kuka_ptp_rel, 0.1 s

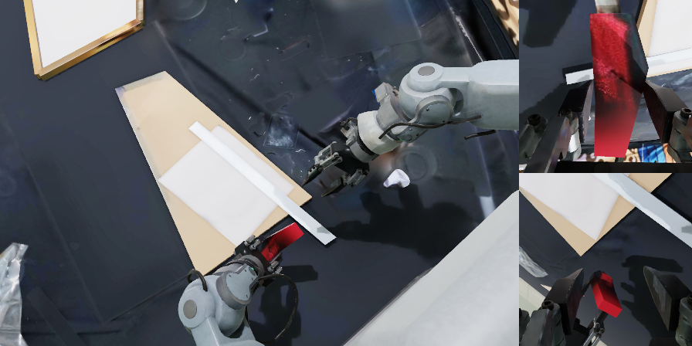R joints -60 39 -12 99 149 -21 38, 311 -90 158, 11 67 -73, -72 -45 -53, 53. L joints 80 -74 -18 -101 -136 -2 -64, 282 49 115, 15 -57 -81, 99 3 16, 42. Camera 143 200 1126, 26 -22 -94, -64 -77 0

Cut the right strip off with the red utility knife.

R: PTP_REL {A1 -3.06, A2 -0.86, A3 2.17, A4 -0.52, A5 6.06, A6 -0.78, A7 -1.87}
R: GRIP(59.1)
L: PTP_REL {A1 -1.53, A2 -0.09, A3 -0.78, A4 3.97, A5 -5.79, A6 7.82, A7 0.52}
L: GRIP(22.3)
